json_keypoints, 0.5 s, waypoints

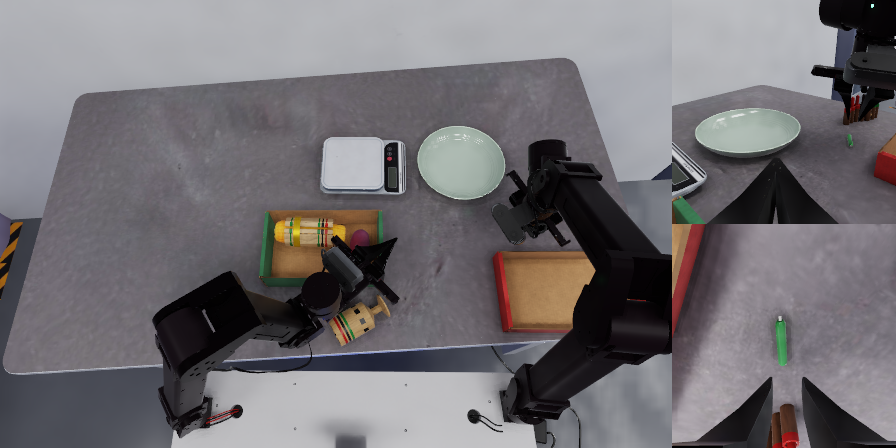R 364 -385 64, 18 -20 -96, 90 43 8, 17. L 289 -87 131, 66 -75 1, -75 -66 0, 0. Camera 0 -14 878, 41 4 -91, -2 -100 -5
{"right": {"points": [342.5, -360.9, 180.1, 347.1, -393.0, 63.0, 380.7, -377.0, 65.9]}, "left": {"points": [209.9, 4.0, 129.8, 281.0, -93.1, 131.2, 296.1, -80.0, 131.2]}}

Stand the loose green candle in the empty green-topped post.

{"right": {"points": [345.9, -352.7, 125.5, 344.5, -390.3, 9.9, 379.1, -371.1, 10.0]}, "left": {"points": [209.9, 3.9, 130.1, 281.1, -93.2, 131.4, 296.2, -80.1, 131.4]}}
